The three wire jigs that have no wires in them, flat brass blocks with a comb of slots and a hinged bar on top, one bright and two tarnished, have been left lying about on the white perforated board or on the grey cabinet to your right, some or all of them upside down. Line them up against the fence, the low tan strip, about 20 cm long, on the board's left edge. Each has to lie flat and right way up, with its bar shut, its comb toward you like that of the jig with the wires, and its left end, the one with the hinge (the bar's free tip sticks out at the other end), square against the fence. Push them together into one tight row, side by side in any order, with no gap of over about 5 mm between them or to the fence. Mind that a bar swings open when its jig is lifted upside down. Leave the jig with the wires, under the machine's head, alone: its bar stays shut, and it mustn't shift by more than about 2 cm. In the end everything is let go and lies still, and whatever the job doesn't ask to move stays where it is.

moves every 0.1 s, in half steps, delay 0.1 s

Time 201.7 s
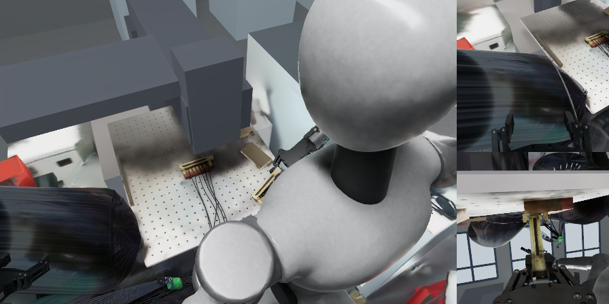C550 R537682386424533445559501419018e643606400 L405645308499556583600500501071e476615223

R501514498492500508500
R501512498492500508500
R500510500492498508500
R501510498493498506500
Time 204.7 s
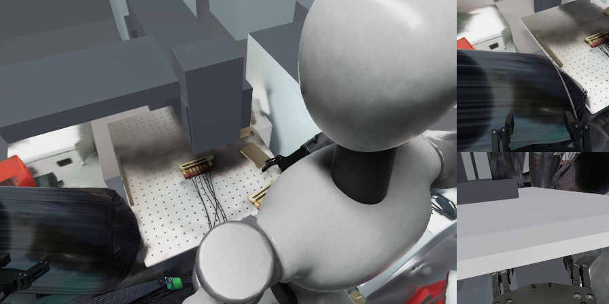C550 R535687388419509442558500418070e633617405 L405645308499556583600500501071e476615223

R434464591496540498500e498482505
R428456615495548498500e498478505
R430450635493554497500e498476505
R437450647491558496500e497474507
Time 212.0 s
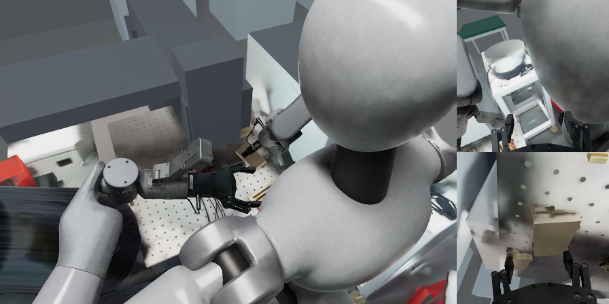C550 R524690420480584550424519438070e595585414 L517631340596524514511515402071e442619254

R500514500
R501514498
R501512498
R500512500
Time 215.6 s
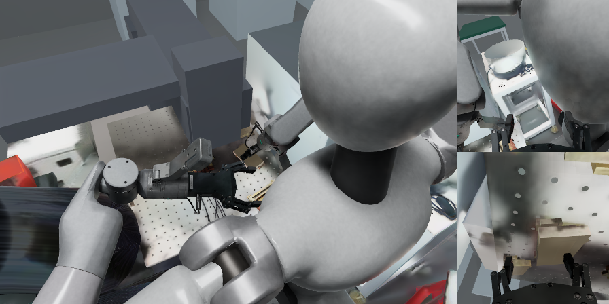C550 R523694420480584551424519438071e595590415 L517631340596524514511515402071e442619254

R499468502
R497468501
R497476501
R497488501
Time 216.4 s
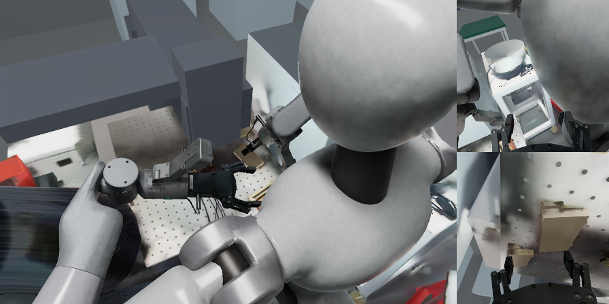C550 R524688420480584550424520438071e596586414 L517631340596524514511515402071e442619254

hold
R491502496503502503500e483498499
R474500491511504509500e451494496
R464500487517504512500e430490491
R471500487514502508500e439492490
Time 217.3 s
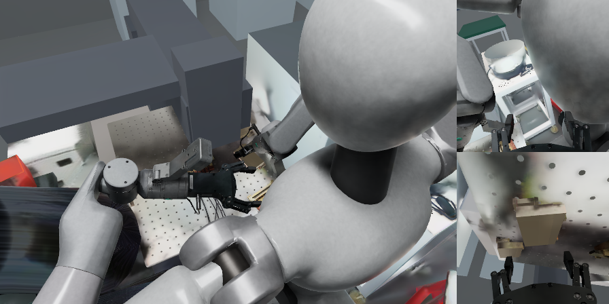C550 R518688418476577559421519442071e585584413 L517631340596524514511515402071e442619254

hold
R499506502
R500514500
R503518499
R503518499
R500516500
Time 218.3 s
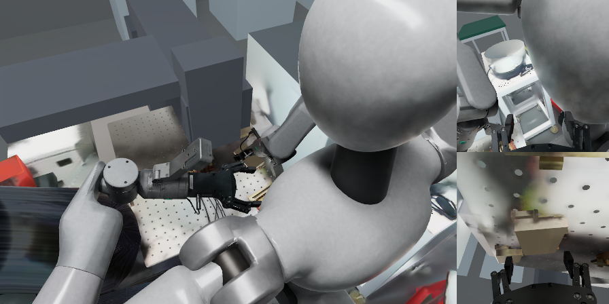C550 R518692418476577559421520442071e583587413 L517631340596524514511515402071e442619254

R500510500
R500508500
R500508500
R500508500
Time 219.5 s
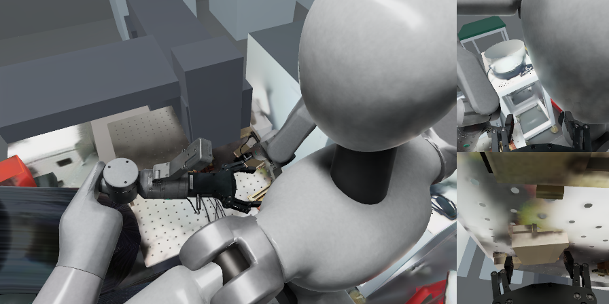C550 R518696418476577559421520442071e582590413 L517631340596524514511515402071e442619254

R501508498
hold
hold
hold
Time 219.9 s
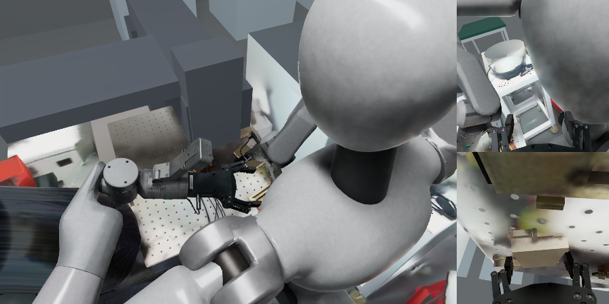C550 R518697418476577559421520442071e582591413 L517631340596524514511515402071e442619254

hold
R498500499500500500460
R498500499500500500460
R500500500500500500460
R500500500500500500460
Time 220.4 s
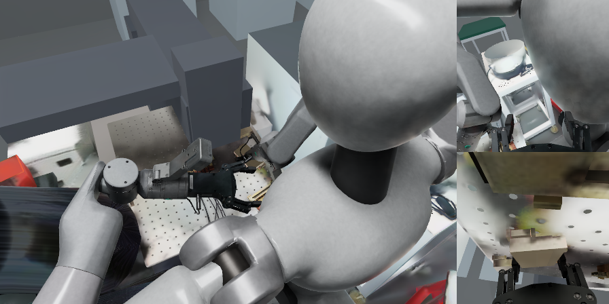C550 R518697418476577559421520442053e582591413 L517631340596524514511515402071e442619254

R500500500500500500460
R500500500500500500460
R500488500
R500476500
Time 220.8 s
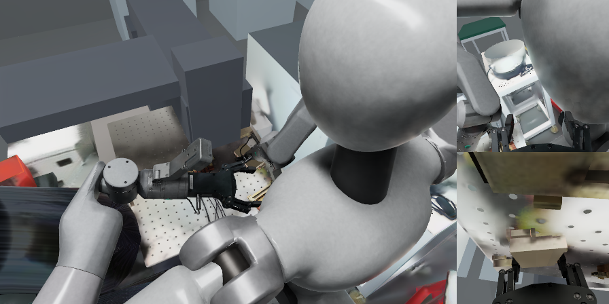C550 R518697418476577559421520442053e583591413 L517631340596524514511515402071e442619254

R499468502
R498466504
R498466504
R498466504
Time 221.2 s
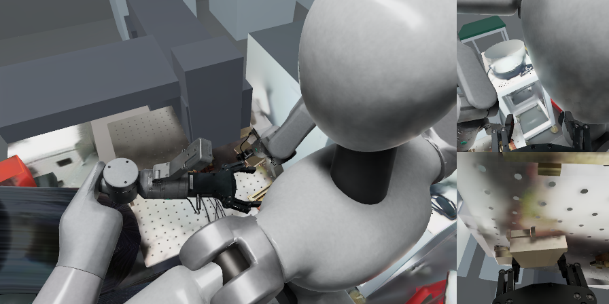C550 R518692417476577559421520442053e584588413 L517631340596524514511515402071e442619254

R499466502
R499472502
R499484502
R501494503e497488497
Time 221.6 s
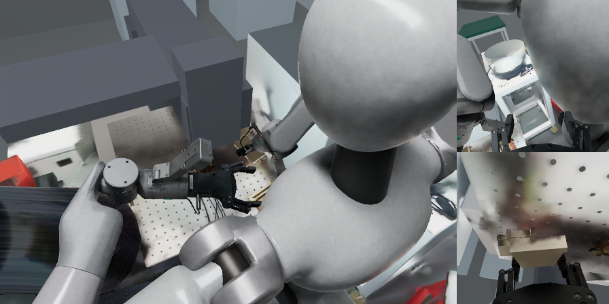C550 R518687417476577559421520442053e586585413 L517631340596524514511515402071e442619254

Re495488496
hold
hold
hold
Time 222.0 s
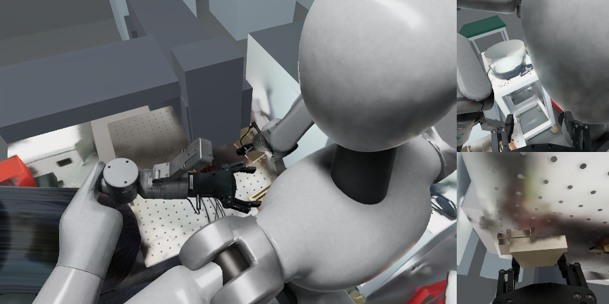C550 R518686418476577559421519442053e587583413 L517631340596524514511515402071e442619254

hold
R502498501497504501490e506500501
R505494502489514506490e524504504
R511484505480528515490e551508509
R516476507470542524490e575514509
R518466508463552530490e595520507
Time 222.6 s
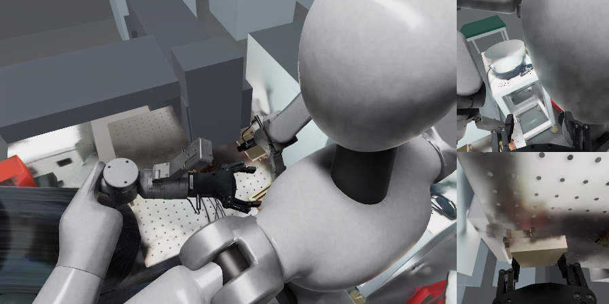C550 R520684418479582554412508453053e594584413 L517631340596524514511515402071e442619254

R520452515459558534490e609524500
R522440519455562542490e621528488
R525426527457564544490e629530476
R531416533458564545490e625530463
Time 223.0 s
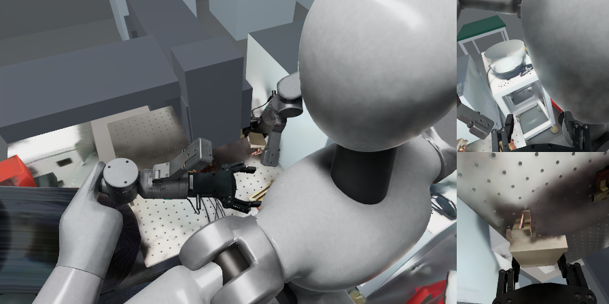C550 R524674421476590536403475497053e616589412 L517631340596524514511515402071e442619254

R537406540462562547490e622530451
R544402543466558546490e613528441
R549404543470552544490e600526437
R552414540477544538490e584522439
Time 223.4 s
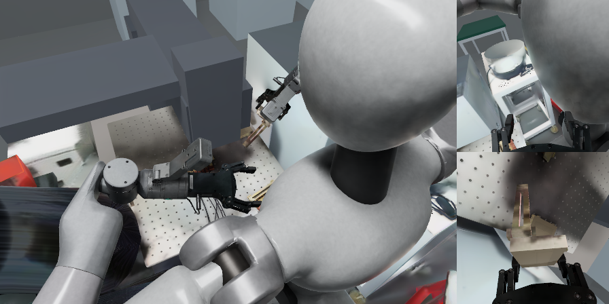C550 R532655428459588524425453546053e639595403 L517631340596524514511515402071e442619254

R547426536484538532490e566518444
R539444526488528523490e546512455
R525466513494516513490e527506473
R510484507498506505490e512502488
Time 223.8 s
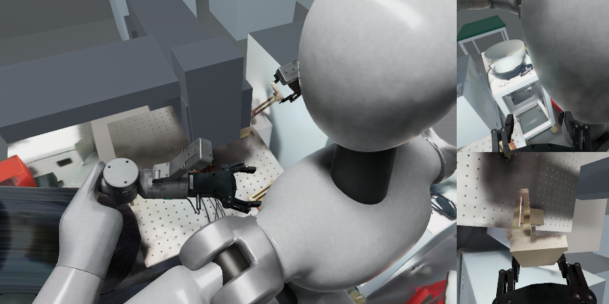C550 R541641434448582525448447567053e651598393 L517631340596524514511515402071e442619254

R500494500
R499496502
hold
hold
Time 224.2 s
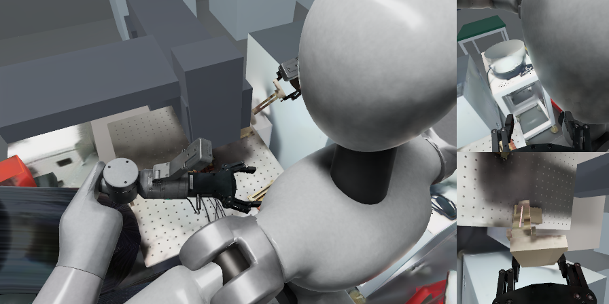C550 R542640434448581525450447568053e652598391 L517631340596524514511515402071e442619254

hold
hold
R497506497496500500490e499500502
R489528484483500499490e488502512
R480558467464500497490e475506526
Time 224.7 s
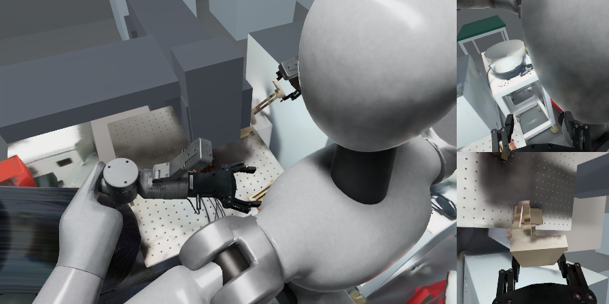C550 R541641434447582523450449570053e651598392 L517631340596524514511515402071e442619254

R471580446447502496490e464514537
R462594428434504495490e452524544
R454598410424504495490e442536547
R449596397415506495490e437552544
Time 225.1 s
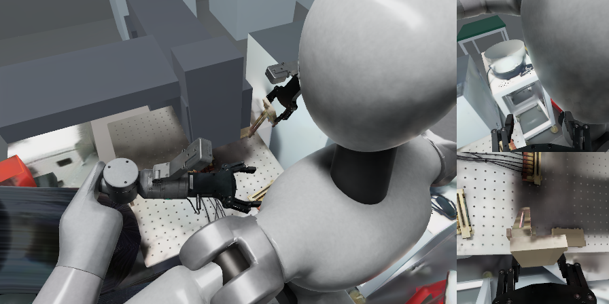C550 R534656421449585489451482586053e644602399 L517631340596524514511515402071e442619254

R445586391410508495490e436566537
R444574388408510497490e435578528
R444560394411514498490e439584515
R445550406417514496490e446586504
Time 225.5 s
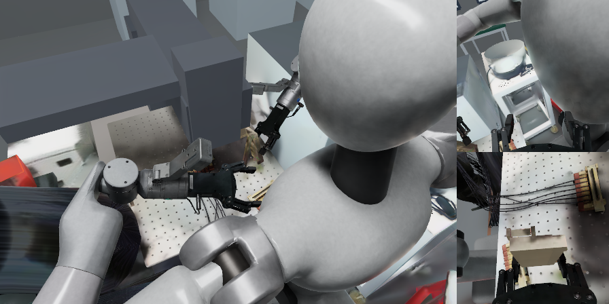C550 R522671400447562442457539581053e631615406 L517631340596524514511515402071e442619254

R450538421425514496490e452582494
R458528438438514497490e462572488
R471522457452510499490e475554487
R483514473472506499490e484534491
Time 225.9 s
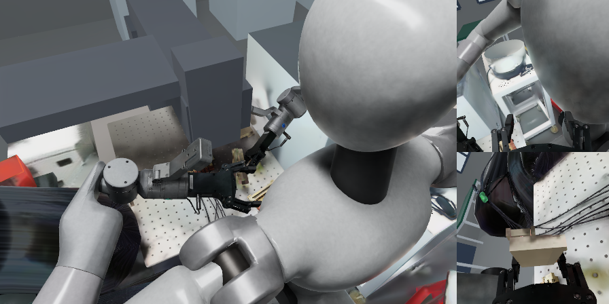C550 R512677386440529425465575556053e622629406 L517631340596524514511515402071e442619254

R494506489489502500490e495514496
R500500496
hold
hold
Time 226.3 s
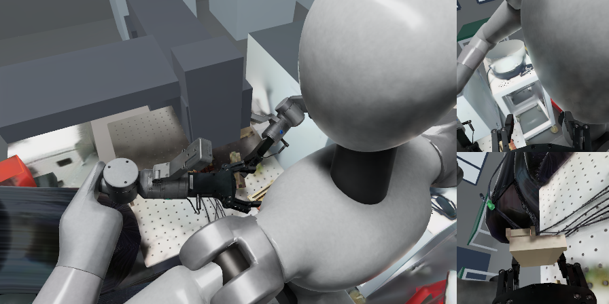C550 R511679384439523424467579551053e620633405 L517631340596524514511515402071e442619254

hold
hold
hold
hold
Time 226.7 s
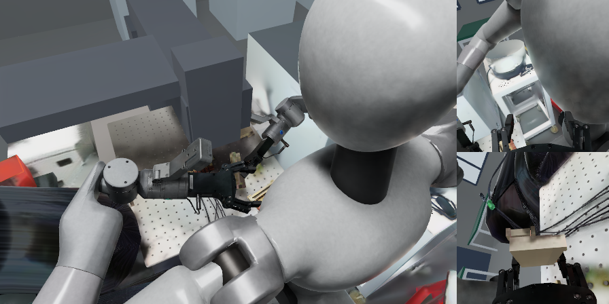C550 R511679384439523424467580550053e620633405 L517631340596524514511515402071e442619254

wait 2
L495508507503500503500e499500502
L481526524511494509500e498500504
L461550548520488515500e496498505
L443570560525486522500e494496508
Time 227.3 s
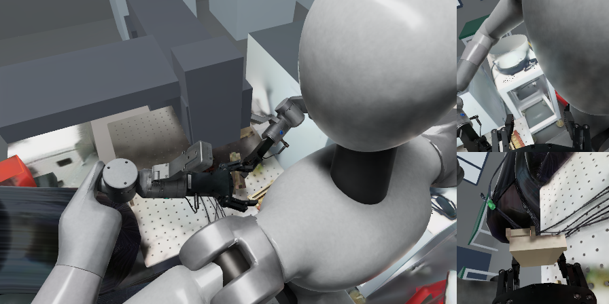C550 R511679383439522424466580550053e620633405 L514635344594528518512522403071e441619255

L428582564529486528500e493492512
L420590559532490532500e493490512
L417592544531496533500e493488512
L420588528528500532500e493488510
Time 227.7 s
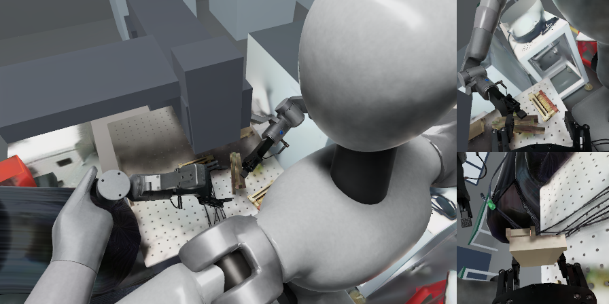C550 R511679383439522424466580550053e620633405 L500653356585541534512547412071e440618257

L426580513522504529500e494488508
L439568499516508524500e495490507
L453552492512508518500e496492505
L470532493506504511500e497494501
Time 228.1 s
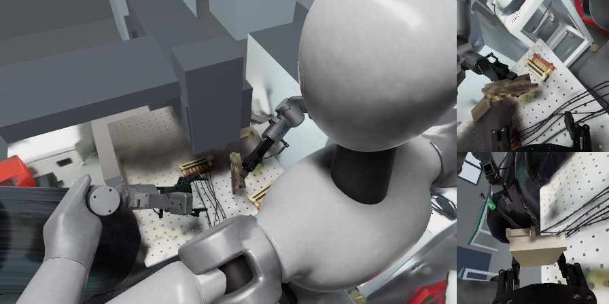C550 R511679383439522424466580550053e620633405 L486669358577551537498561421071e439616259

L486512496e500496500
L496502500
hold
hold
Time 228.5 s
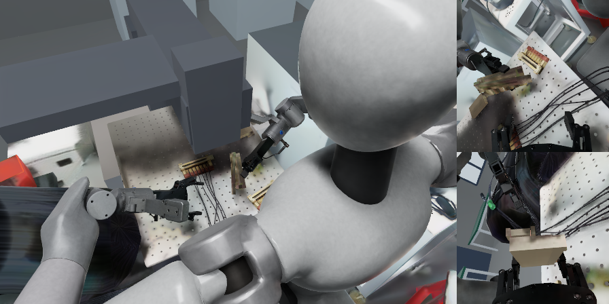C550 R511679383439522424466580550053e620633405 L484671358576553537495562422071e438615259

hold
L497502503e500500500
L493504510504498502500e499502502
L491506520507496503500e498506504
L486510531508494506500e499508508
L482514540512492507500e497512512
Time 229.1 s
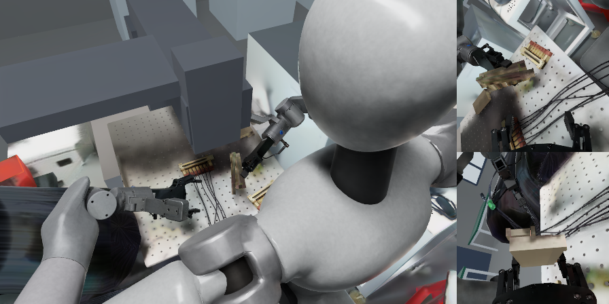C550 R511679383439522424466580550053e620633405 L482673361574554541495565424071e438616260

L478512549518492508500e496514514
L478512556520492509500e496514518
L475510561523492512500e496516520
L475508566527492514500e496518524
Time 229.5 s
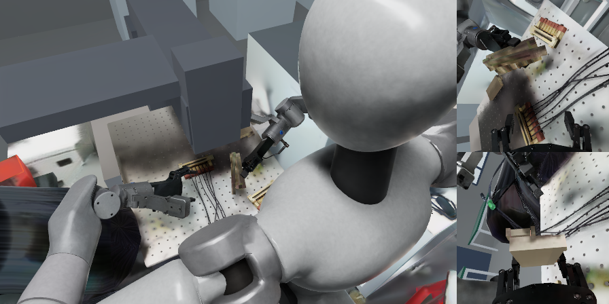C550 R511679383439522424466580550053e620633405 L477675372567552553494574433071e438619264

L479504567529496513500e495518526
L484500567531498514500e495518531
L489494565533502514500e494516533
L495490561533506514500e495514535
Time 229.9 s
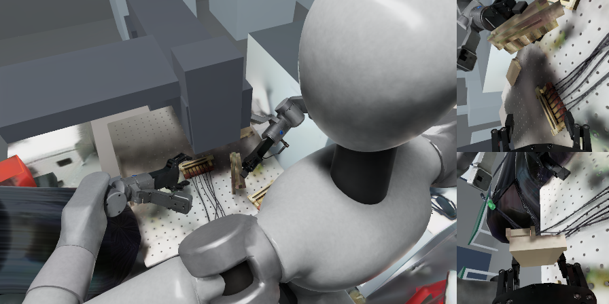C550 R511679383439522424466580550053e620633405 L473676386560546566487587452071e437622269

L503486558536510513500e495514537
L512482551537512514500e496512540
L523482543535516515500e496510540
L531480533535522515500e497508542
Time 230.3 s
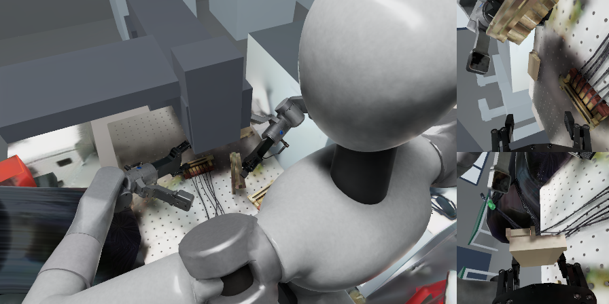C550 R511679383439522424466580550053e620633405 L474673398561534571474594478071e436625277

L538482523534526513500e497506542
L545486513532530512500e499504543
L549490502529532513500e499502543
L549494493525534513500e499500541
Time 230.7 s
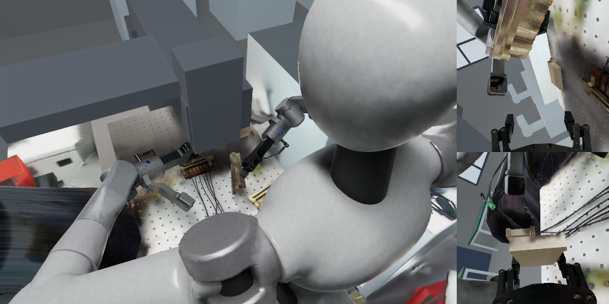C550 R511679383439522424466580550053e620633405 L483669401573523565463592509071e435626285

L547498483521536511500e500500539
L545502476518536510500e501498538
L540506469514534508500e500496535
L534508467511534509500e502494531
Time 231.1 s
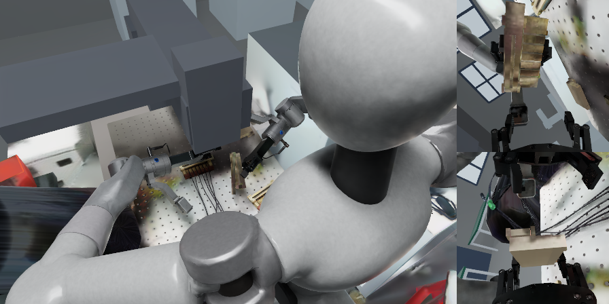C550 R511679383439522424466580550053e620633405 L493669397586521546461586533071e435626293

L528510466509532508500e502494529
L522510470506528507500e501494527
L515512472504522506500e502494521
L510508476502518505500e502496516
